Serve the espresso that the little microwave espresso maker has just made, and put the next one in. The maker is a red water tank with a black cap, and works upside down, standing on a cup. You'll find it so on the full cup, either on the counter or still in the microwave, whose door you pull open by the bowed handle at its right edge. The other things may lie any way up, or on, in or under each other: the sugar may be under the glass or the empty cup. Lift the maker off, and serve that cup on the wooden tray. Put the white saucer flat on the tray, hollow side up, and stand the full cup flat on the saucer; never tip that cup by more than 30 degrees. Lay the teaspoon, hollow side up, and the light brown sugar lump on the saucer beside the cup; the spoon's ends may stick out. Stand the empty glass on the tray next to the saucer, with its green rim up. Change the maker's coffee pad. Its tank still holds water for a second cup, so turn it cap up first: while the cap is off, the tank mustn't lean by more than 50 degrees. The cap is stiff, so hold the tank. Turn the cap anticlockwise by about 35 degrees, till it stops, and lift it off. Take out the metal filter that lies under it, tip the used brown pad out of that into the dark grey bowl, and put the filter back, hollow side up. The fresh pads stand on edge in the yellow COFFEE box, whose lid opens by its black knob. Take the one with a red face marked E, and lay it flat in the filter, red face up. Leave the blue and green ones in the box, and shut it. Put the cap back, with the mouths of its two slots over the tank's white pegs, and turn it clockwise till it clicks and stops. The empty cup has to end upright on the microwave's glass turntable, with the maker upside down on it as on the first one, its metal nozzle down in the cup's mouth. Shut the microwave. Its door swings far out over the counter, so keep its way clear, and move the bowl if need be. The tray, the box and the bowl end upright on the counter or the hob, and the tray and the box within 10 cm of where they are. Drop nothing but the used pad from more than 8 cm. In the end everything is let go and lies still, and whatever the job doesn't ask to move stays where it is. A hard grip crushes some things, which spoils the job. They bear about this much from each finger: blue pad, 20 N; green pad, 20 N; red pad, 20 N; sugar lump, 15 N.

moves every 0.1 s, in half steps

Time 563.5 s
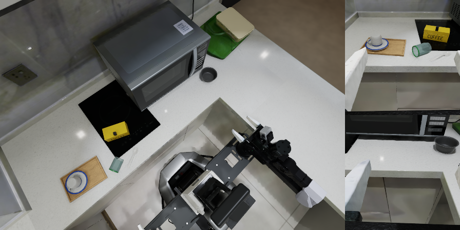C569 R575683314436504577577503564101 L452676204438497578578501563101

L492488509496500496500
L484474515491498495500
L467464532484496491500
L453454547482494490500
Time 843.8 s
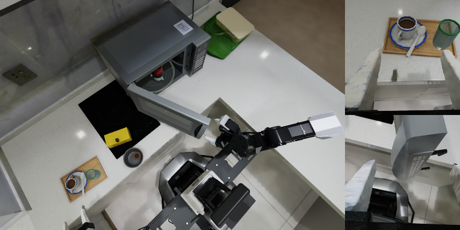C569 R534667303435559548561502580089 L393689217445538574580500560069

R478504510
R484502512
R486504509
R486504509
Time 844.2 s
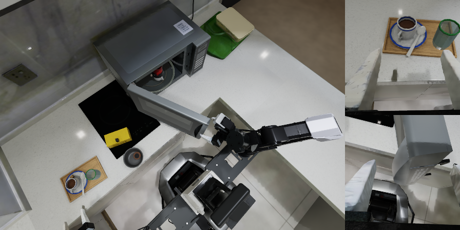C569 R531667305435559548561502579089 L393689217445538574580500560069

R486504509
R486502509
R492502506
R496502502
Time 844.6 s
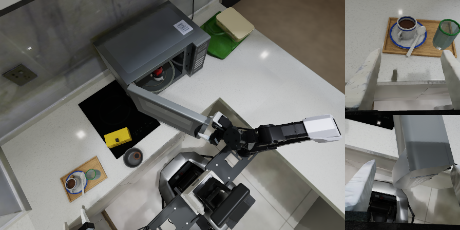C569 R529667307435559548561502579089 L393689217445538574580500560069

hold
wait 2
R511502521500502500500
R525502541
R539502561503510505500
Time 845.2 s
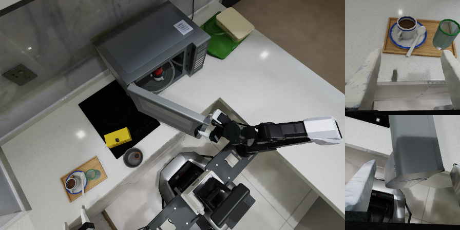C569 R530668311436560548560501580089 L393689217445538574580500560069

R547496571506518511500
R550496571508520509500
R547498571506518508500
R543498572508518509500
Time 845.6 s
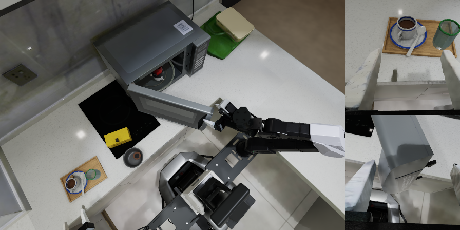C569 R537668324437554556567500575090 L393689217445538574580500560069

R541498574508520509500
R537508573506520508500
R534518576506520508500
R534526576506518505500
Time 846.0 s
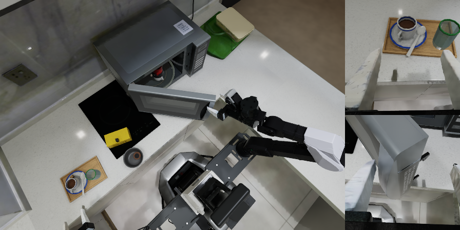C569 R543668337438545565573502568090 L393689217445538574580500560069

R529532576506516502500
R525540578504514501500
R521544570501512501500
R517544571500510500500
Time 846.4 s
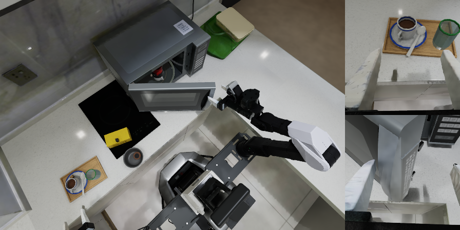C569 R545671351440537571577501564090 L393689217445538574580500560069

R513544573501506499500
R509544572500504500500
R507550573500506500500
R503550575500504500500
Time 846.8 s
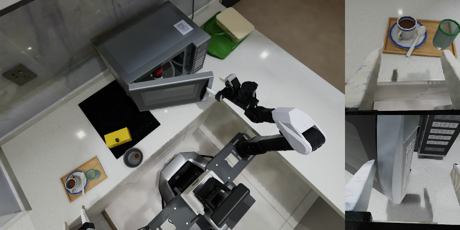C569 R545674364439530574577500564090 L393689217445538574580500560069

R503554575497504500500
R499554577497504500500
R496552577499504499500
R493554577497504497500
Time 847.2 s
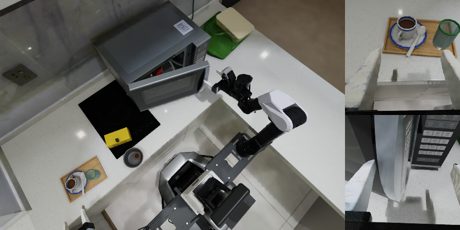C569 R543678378438526574577500564090 L393689217445538574580500560069

R489552576497504500500
R486546576499504501500
R483538568499502501500
R489530546
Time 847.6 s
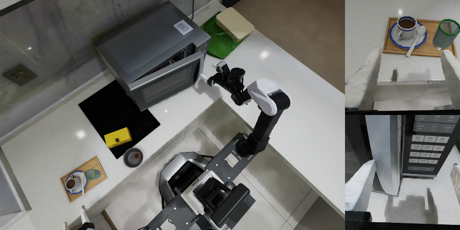C569 R541684391439524576578500562090 L393689217445538574580500560069

R487520536500500500500
R485510535501500501500
R484506534
R487508526500500503500
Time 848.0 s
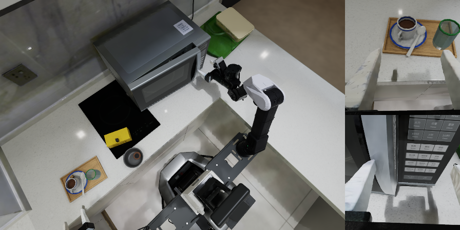C569 R538685397439522576578500562090 L393689217445538574580500560069

R490508520
R491508516
R492504515501500501500
R492504515
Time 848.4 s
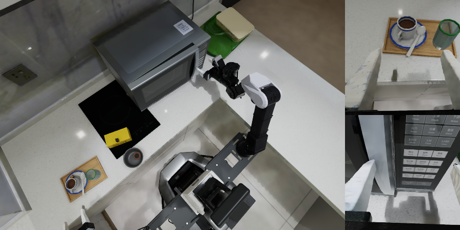C569 R537685401439521576578500562090 L393689217445538574580500560069

R492506515
R491504513
R496504507
R499504501
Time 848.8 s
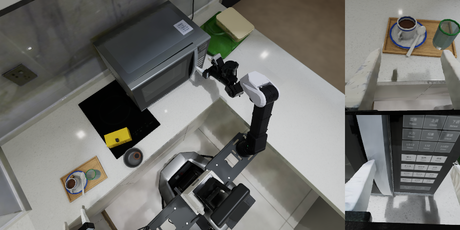C569 R536685403439520577578500562090 L393689217445538574580500560069

R500504500
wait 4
R496502504
R494500510
R491500513
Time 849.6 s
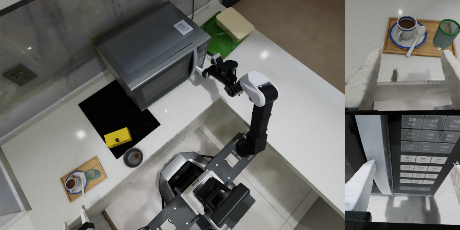C569 R536686404439521577578500562090 L393689217445538574580500560069

R491500513
R489502512501500501500
R500500500500500500500
hold
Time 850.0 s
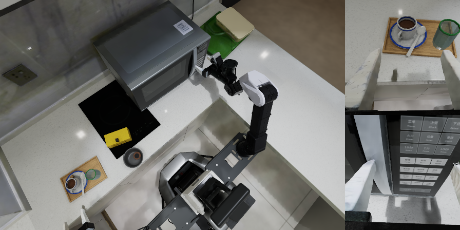C569 R535686405439521576578501563090 L393689217445538574580500560069

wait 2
R512496487
R521492473
R534486458
R537472455
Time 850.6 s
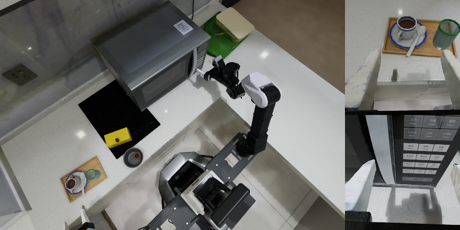C569 R539687399439524575578502563090 L393689217445538574580500560069

R536472460
R530476466
R525480472
R521482476
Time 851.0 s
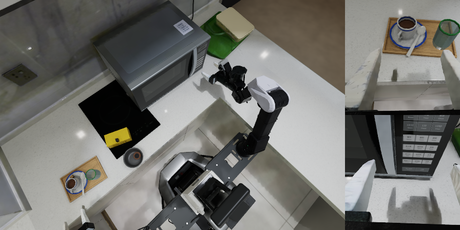C569 R544684393439523576578502562090 L393689217445538574580500560069

R517484481
R513486485
R512488487
R512490487
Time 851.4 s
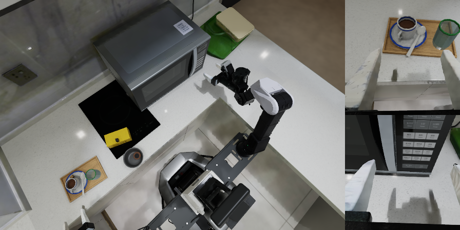C569 R546683390439523576578502562090 L393689217445538574580500560069

R512490487
R512490487
R508490491
R504492496
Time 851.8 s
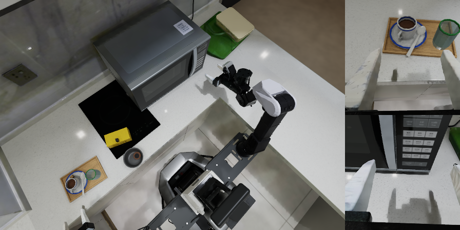C569 R548682389439523576578502562090 L393689217445538574580500560069

R501494499
R501496499
R501496499
R501496499
R501496499
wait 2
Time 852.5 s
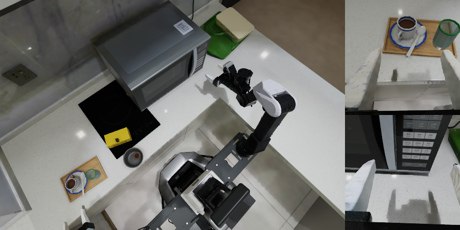C569 R548682388439522576578501562090 L393689217445538574580500560069

hold
hold
hold
hold
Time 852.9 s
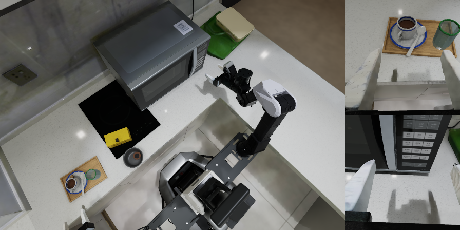C569 R548682388439522576578501563090 L393689217445538574580500560069

hold
hold
hold
hold
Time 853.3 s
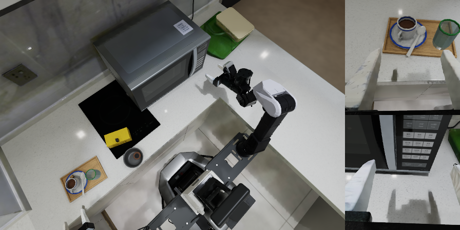C569 R548682388439522576578501563090 L393689217445538574580500560069

hold
hold
hold
hold
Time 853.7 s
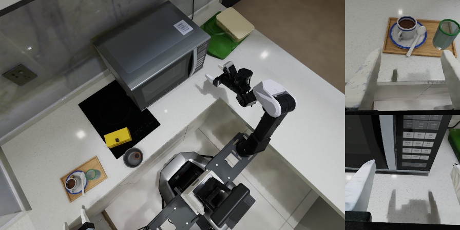C569 R548682388439522576578501563090 L393689217445538574580500560069

done
